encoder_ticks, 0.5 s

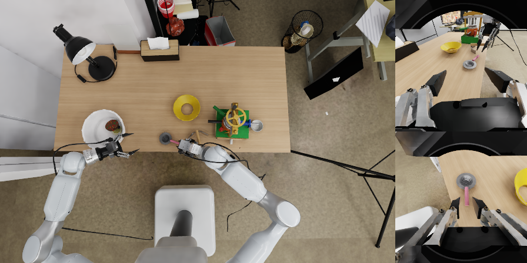R joints 12 45 -52 95 60 -39 -25, 542 -7 64, 24 63 -74, 93 -37 0, 30. L joints 15 -24 24 -79 -56 4 57, 555 211 118, 35 -86 -37, -92 -38 0, 89. Camera 474 -110 1127, 13 0 -99, -2 -100 0
2185,2563,1457,3132,2731,1608,1760,30,2220,1770,2320,1145,1410,2093,2700,89

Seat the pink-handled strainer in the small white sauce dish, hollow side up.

2198,2628,1381,3069,2757,1665,1802,30,2220,1770,2320,1145,1410,2093,2700,90
